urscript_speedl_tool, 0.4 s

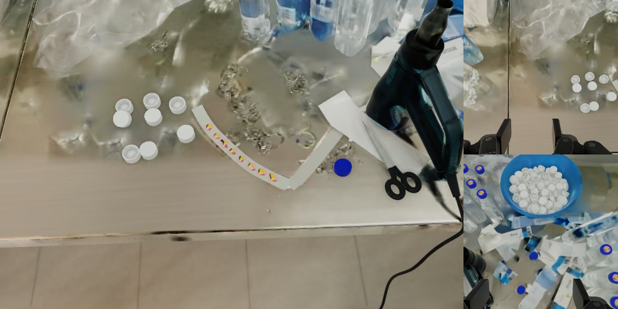R 434 312 386, -1 88 47, 100 -1 3, 89. L -405 360 357, 3 93 38, 100 -2 -5, 48. Camera 700, -9 88 47, 99 10 0

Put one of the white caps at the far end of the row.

speedl(in_tool([0.000, 0.000, 0.000, 0.00, 0.00, 0.00]), a=5) # right
rq_move(2) # right
speedl(in_tool([-0.010, 0.078, 0.091, -0.09, -0.24, 0.12]), a=5) # left
rq_move(118) # left
